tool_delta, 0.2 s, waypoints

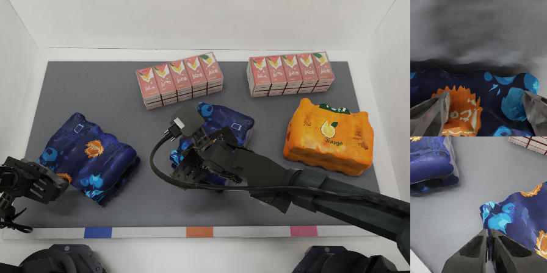R -29 644 256, -46 79 41, 71 5 70, 0. L -373 779 239, 20 94 29, -85 2 53, 67. Camera 852, 1 91 42, 100 -1 0

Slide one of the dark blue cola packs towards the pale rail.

R514433549504490491500 L488499504503499509500
